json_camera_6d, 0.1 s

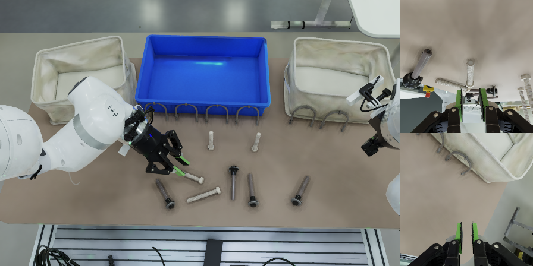R 430 10 747, 26 10 96, 78 -61 -15, 16. L -51 95 872, 64 59 49, 40 -80 44, 28. Camera 853, -2 -49 -87
{"right": {"position": [0.430, 0.010, 0.747], "rotation": [-0.568, -0.789, 0.233, 0.781, -0.607, -0.149], "gripper": 0.016}, "left": {"position": [-0.051, 0.095, 0.872], "rotation": [-0.656, 0.087, 0.750, 0.401, -0.801, 0.444], "gripper": 0.028}}

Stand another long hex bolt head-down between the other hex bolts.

{"right": {"position": [0.430, 0.010, 0.747], "rotation": [-0.569, -0.789, 0.232, 0.781, -0.607, -0.148], "gripper": 0.017}, "left": {"position": [-0.048, 0.101, 0.881], "rotation": [-0.657, 0.087, 0.749, 0.402, -0.800, 0.445], "gripper": 0.028}}
